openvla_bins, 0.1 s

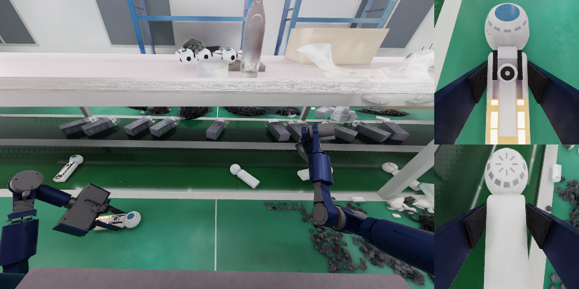R 500 137 743, 54 59 60, 22 59 -78, 50. L -397 310 597, 56 63 54, 7 61 -79, 49. Base. Camera 636, 1 -79 -61

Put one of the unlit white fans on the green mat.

103 123 137 127 106 113 21 128 128 128 128 128 128 17 128 128 128
